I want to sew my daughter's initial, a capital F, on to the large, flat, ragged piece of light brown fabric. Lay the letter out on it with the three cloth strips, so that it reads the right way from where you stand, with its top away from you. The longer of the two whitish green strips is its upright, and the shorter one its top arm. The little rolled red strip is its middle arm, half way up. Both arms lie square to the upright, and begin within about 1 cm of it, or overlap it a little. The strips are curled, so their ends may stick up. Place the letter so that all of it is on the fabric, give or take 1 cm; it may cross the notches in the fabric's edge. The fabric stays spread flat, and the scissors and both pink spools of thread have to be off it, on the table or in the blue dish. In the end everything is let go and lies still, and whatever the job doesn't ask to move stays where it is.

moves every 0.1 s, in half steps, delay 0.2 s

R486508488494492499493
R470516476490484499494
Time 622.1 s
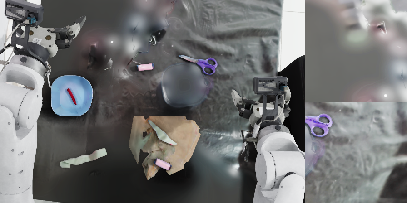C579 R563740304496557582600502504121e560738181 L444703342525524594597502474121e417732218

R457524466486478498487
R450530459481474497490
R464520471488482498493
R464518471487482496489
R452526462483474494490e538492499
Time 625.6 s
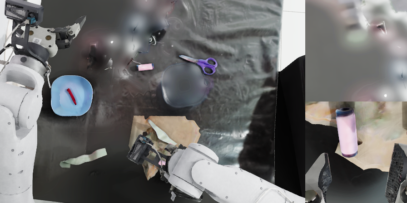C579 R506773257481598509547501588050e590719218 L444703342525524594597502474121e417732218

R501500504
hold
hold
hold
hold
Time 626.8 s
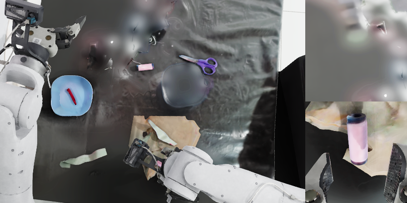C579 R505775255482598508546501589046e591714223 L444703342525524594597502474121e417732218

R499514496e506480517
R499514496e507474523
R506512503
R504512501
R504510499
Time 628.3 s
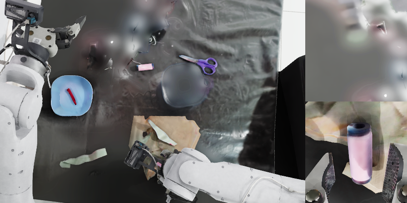C579 R505783254482598508545501589043e591708229 L444703342525524594597502474121e417732218

R500506498
R500508500
R500510498
R500500500
R500500500
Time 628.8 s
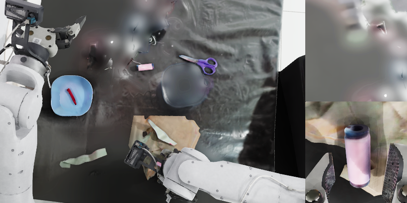C579 R504784255482598508545501589043e591707230 L444703342525524594597502474121e417732218

hold
hold
R500496500
R500490500
R500492500500500500466
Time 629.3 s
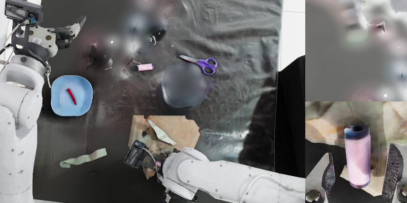C579 R504784255482598508545501589043e591707230 L444703342525524594597502474121e417732218

R498494500502500502466
R500498500502500502477
R500498500500500500493
R500500498500500500493
R500500498500500500493
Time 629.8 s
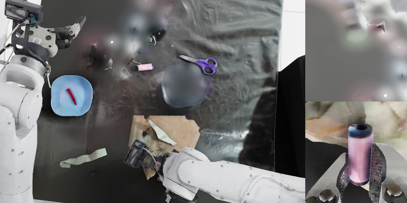C579 R504783255482598509545500589017e591707230 L444703342525524594597502474121e417732218

R500488500
R500476498
R498456502
R501444504e509466519
R499462506e506472517
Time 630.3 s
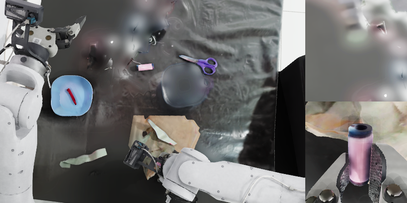C579 R504780254482598508545501589017e592706230 L444703342525524594597502474121e417732218

R501486506
hold
hold
hold
hold
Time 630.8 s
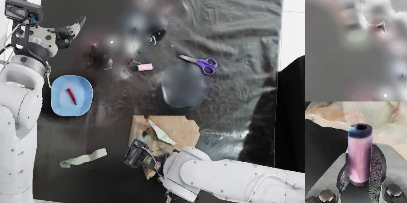C579 R504774255482598509545500589017e593702232 L444703342525524594597502474121e417732218

R523490495
R547480489
R567480487
R573486486
R572490484
R572502484e553462446
R572514484e548464443
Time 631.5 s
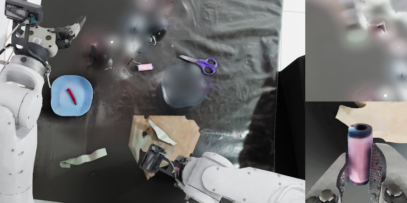C579 R517771252482598509545500589017e603697224 L444703342525524594597502474121e417732218

R572518484
R543510490
R523522493
R511534494
R517538494
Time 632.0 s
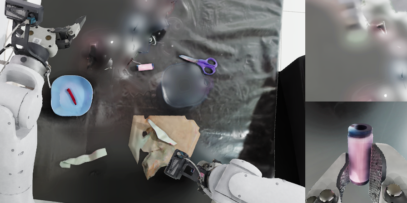C579 R530773249482598509545500589017e612691213 L444703342525524594597502474121e417732218

R511526494
R508522497
R502520498
R502520498
R500518498
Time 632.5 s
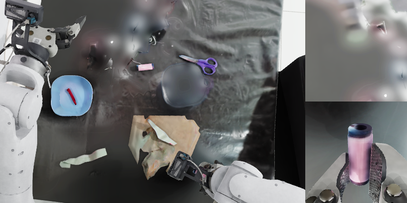C579 R532780248482598509545500589017e613692212 L444703342525524594597502474121e417732218

R502518500
R500516500
R500514498
R500510498
R500506498
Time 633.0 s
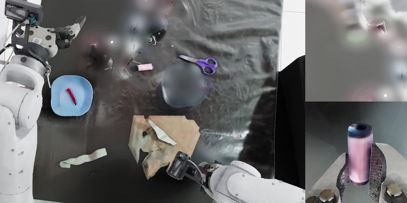C579 R532783248482598509545500589017e612693212 L444703342525524594597502474121e417732218

R500502500
hold
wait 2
R502502500500500500516
R502500500500500500516
R502500500500500500512
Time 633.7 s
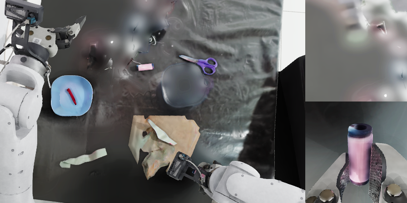C579 R532784248482598509545500589018e612694213 L444703342525524594597502474121e417732218

hold
hold
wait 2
R498480500
R498460500
R493434509
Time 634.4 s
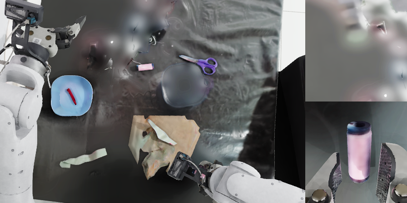C579 R533784248482598508545501589031e612693212 L444703342525524594597502474121e417732218

R490422516502502502500
R469444537505508507507
R453472553507512509507
R452488549505510507505
R448492548505510509506
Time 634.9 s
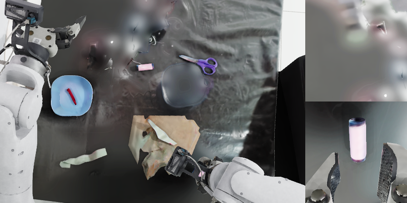C579 R529771251480597510549501587035e612691214 L444703342525524594597502474121e417732218

R445496552507512509505
R448498546505510507500
R448502544505508509505e465534527
R448506548505510509500e465536523
R451510541505510507500
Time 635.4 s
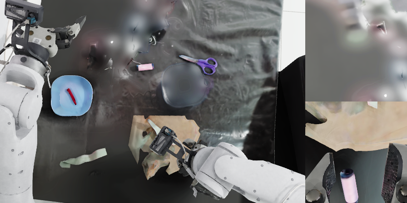C579 R517770263475595517557500582043e605695223 L444703342525524594597502474121e417732218

R467506525503506504500
R475506520503504504500
R477508521503506504500
R477508521503506504500
R480506517
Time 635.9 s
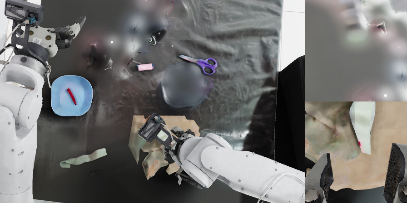C579 R508772271472593522562501578046e599701227 L444703342525524594597502474121e417732218

R484504514503502504500
R486504514
R490504512500504502500
R488504512
R487504510502502502500
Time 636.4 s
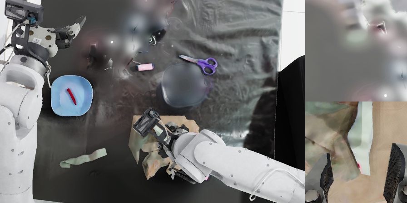C579 R504774275470592524564501577046e596703229 L444703342525524594597502474121e417732218

R489502510
R495502505
hold
hold
hold
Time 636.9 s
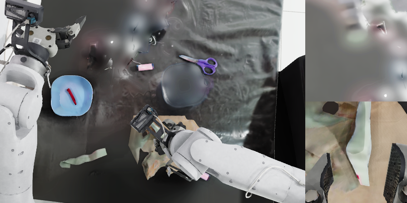C579 R502774277470592525565501576046e594704230 L444703342525524594597502474121e417732218

R500504498
R502510498500502500500
R501512496
R501514496
R501514496
R501512496
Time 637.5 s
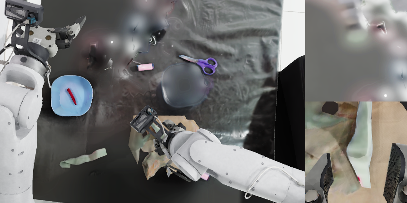C579 R502776277470592526566501575046e594705230 L444703342525524594597502474121e417732218

R501512496
R502514498
R502512498
R502512498
R500514498
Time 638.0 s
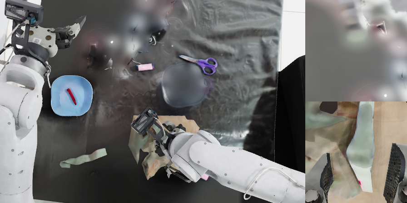C579 R503779276470592526566501575046e593706229 L444703342525524594597502474121e417732218

R500512498
R500512498
R500514498
R500512498
R500508498
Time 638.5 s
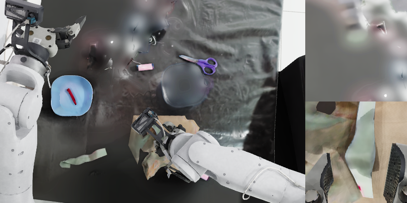C579 R503782276470592526566501575046e593707229 L444703342525524594597502474121e417732218

R500508500
R500508498
R500508498
R500508498
R500510498
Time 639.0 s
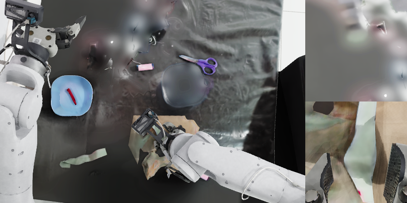C579 R503783276470592526566501575046e593707228 L444703342525524594597502474121e417732218

R500500500
R500500500500500500500
hold
hold
R502498498
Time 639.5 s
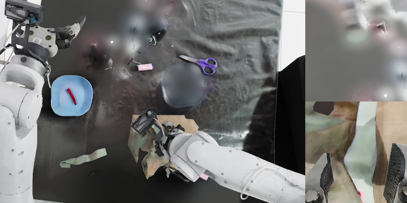C579 R502784276469592526566501575046e592708229 L444703342525524594597502474121e417732218

R502494498
R502496500500500500465
R500496502500500500465
R500498502500500500476
R500498502500500500492
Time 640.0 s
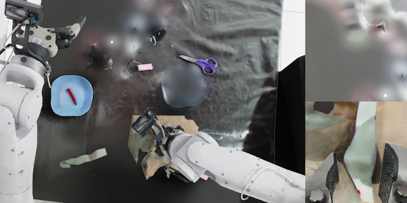C579 R502783276469592526566501575028e592707228 L444703342525524594597502474121e417732218

R498498502500500500492
R498498502500500500492
R500486502
R500474502
R498454502
R500442502
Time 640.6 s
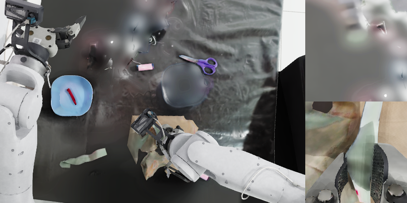C579 R502782276470592525566501575020e593707229 L444703342525524594597502474121e417732218

R498460502
R501484504
hold
hold
hold
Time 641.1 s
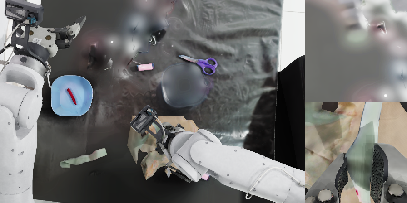C579 R502774276469592526566501575020e594704230 L444703342525524594597502474121e417732218

hold
R504498501500490500490
R508496503500480500490
R519496507502472500490
R524496511502466500490
R528496510500464498490
R528496512500464498490
R526496512500464500490
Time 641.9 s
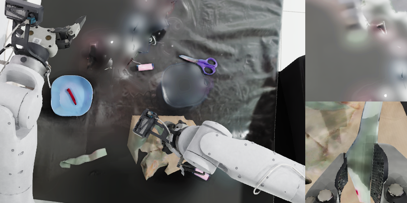C579 R505772276463591517545501589020e597700229 L444703342525524594597502474121e417732218

R528496512500464500490
R528498512502464500490
R526502512502464498490e499496504
R521520509500468498490e493506505
R513530508500476500490
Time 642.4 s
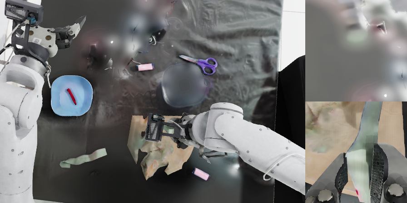C579 R511771278460591504511501599020e599696231 L444703342525524594597502474121e417732218

R510528503500484500490
R504526499500494500490
R500524500
R499524496
R499520496
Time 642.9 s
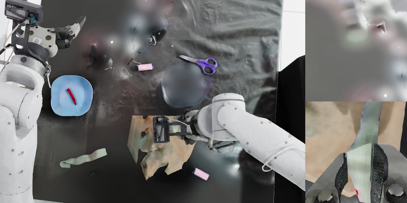C579 R513776280459591498495500600020e598697231 L444703342525524594597502474121e417732218

R499520496
R500518498
R500518498
R499514496
R499508496
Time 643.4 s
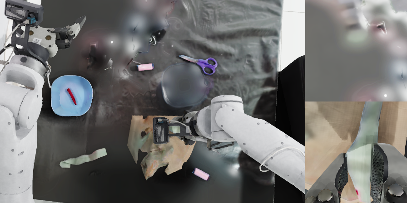C579 R514780280459591499496500600020e597699231 L444703342525524594597502474121e417732218

R499504496
R500504498
R500504498
R500504498
hold
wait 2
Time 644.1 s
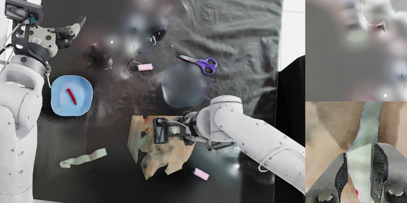C579 R513782279460591498496500600020e597699231 L444703342525524594597502474121e417732218

hold
R500500500500500500516
R500500500500500500516
R500500500500500500512
hold
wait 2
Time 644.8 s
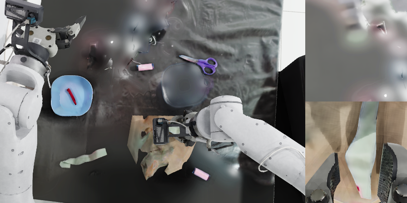C579 R513782279460591498496500600034e597699231 L444703342525524594597502474121e417732218

hold
R500478500
R500458500
R490432501500498498500
R482420501
R455444494503494495500
R435476485505492493500
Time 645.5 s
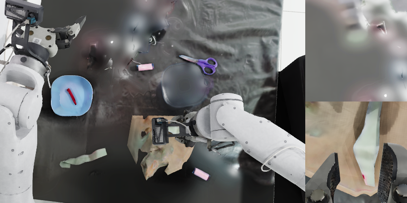C579 R513773278461592496495502600034e597696233 L444703342525524594597502474121e417732218

R428492476501490494500
R428494476501490492507
R428496480501490492507
R428496478501490494505e441520528
R430500480501492492500e437518527
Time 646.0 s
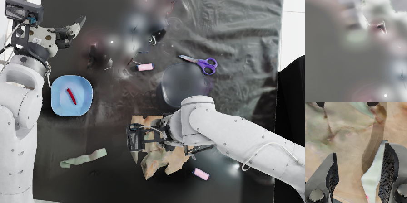C579 R498769274468594496489501599038e588696240 L444703342525524594597502474121e417732218

R426502476501492492500
R428500476501492494500
R430504478501490494505
R430508478501490492505
R432508477501492492500
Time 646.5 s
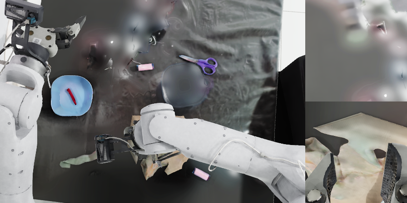C579 R482769269475597495482501598042e572699247 L444703342525524594597502474121e417732218

R430510476503492492500e422484523
R432514477503492492500e420480519
R439512482503492492500
R460506489501496496500
R468506488501496496500
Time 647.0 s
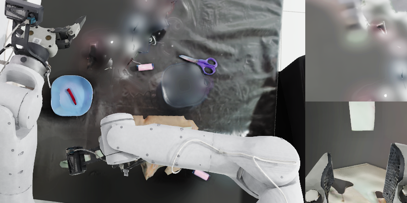C579 R466772264482598495476501597045e554698252 L444703342525524594597502474121e417732218

R470510490e458484506
R468510488501496496500e458480506
R477506497501496496500
R481504497
R485502496502498498500
